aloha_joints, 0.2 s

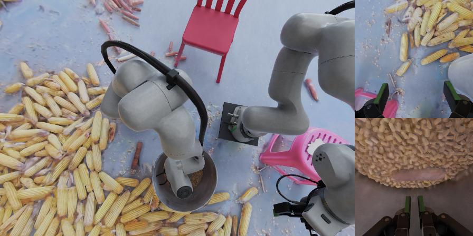R joints 81 30 -33 -137 26 135 -31, 264 -73 96, -30 -28 -91, 84 -53 -12, 16. L joints 4 -62 7 -161 2 127 10, 348 386 503, 45 -1 -89, 0 -100 1, 91. Camera 212 -40 1145, -20 -4 -98, -21 98 0
[0.076, -1.079, 0.127, -2.817, 0.035, 2.210, 0.178, 1.00, 1.411, 0.520, -0.574, -2.397, 0.447, 2.355, -0.550, 0.18]

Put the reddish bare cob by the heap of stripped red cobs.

[0.076, -1.079, 0.127, -2.817, 0.035, 2.210, 0.178, 1.00, 1.375, 0.537, -0.550, -2.394, 0.498, 2.375, -0.577, 0.18]
